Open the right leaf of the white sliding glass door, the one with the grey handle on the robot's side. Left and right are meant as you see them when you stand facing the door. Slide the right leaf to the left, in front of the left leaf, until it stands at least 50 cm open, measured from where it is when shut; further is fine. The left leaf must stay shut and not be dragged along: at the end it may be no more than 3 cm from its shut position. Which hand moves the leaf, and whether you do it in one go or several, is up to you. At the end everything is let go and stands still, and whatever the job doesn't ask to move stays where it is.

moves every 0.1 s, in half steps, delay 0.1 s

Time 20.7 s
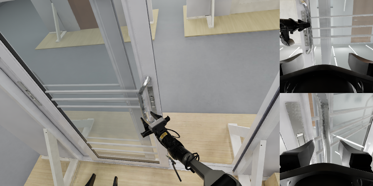C547 R476695382446492584416497445054 L435684308517500599401497517086

R554470427508502500500
R554474427508502500500
R553480432506502499500
R538482454506502499500
R533486459506502499500
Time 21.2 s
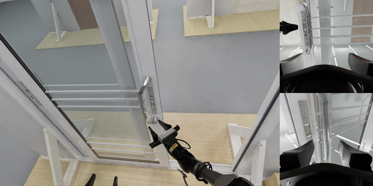C547 R485694367446492583416497445054 L435684308517500599401497517086

R532488463
R534492461
R529494468
R525494475
R522496480
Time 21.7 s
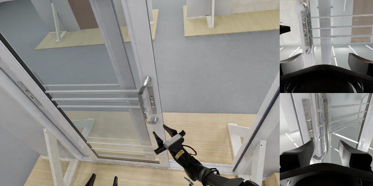C547 R490693360446490583417497445054 L435684308517500599401497517086

R521498483
R519498485
R519498485
R519500485501502496500
R518500488
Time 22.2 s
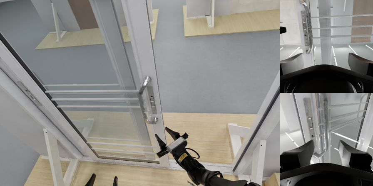C547 R493692356445490583417497445054 L435684308517500599401497517086

R515502492
R512502497
R510502500
R508502500
R508502500
R506502501
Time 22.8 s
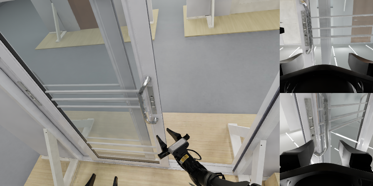C547 R494692355446490583417497445054 L435684308517500599401497517086

R506502501
R506500501
R506500501
hold
hold
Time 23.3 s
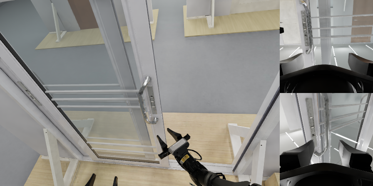C547 R494692355446490583416498445054 L435684308517500599401497517086

hold
hold
hold
hold
hold
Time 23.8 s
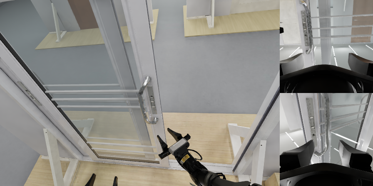C547 R494692355446490584416499446054 L435684308517500599401497517086

hold
hold
hold
hold
hold
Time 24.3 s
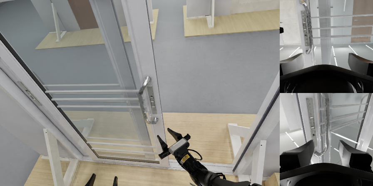C547 R494692355446490584416499446054 L435684308517500599401497517086

hold
hold
hold
hold
hold
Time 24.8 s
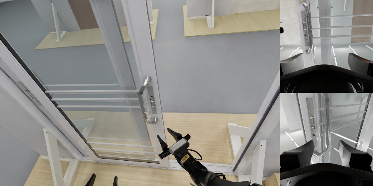C547 R494692355446490584416499446054 L435684308517500599401497517086

done
